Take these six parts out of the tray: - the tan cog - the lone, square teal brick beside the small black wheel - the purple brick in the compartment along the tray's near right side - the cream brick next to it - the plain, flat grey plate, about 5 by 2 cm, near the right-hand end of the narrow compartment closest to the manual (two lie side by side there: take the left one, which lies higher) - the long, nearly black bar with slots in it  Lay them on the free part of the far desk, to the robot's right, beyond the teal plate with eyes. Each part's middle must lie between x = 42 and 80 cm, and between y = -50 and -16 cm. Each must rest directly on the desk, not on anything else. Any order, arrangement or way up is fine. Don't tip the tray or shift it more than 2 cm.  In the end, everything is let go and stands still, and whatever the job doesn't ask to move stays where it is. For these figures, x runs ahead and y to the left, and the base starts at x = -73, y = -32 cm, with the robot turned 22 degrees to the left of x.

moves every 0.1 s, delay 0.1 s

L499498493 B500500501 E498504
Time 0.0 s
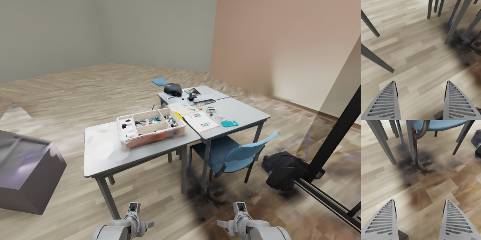C531 R565718346501587549600500497119e551613229 L448720346500587549600500499119e437613229 E500530

L498496486499500500500
L496493470497500500500
L494491459496500500500
L492489444495500500500
L491487435494501499500
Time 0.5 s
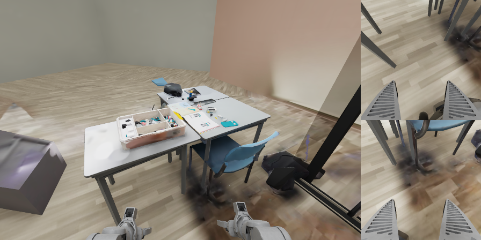C531 R565718346501587549600500497119e551613229 L447716335500588547600500499119e436610220 E500530

L491486430493501499500
L491485430493501500500
L493487436494500500500
L494489442495500500500
L496492456496500499500
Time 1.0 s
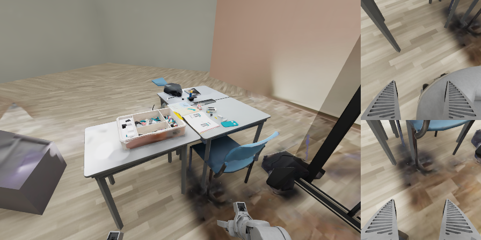C531 R565718346501587549600500497119e551613229 L442708305500592539600500499119e433602199 E500530

L497494466496501499500
L498496478
L499497484
L500498489
L500498494
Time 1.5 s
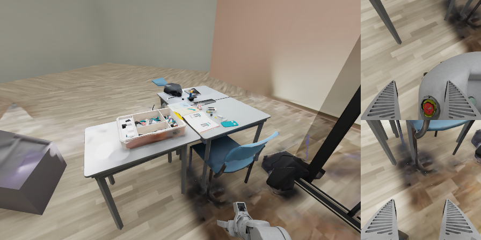C531 R565718346501587549600500497119e551613229 L440706292501594534600500498119e431595190 E500530

L500498497
L500498499
hold
hold
hold
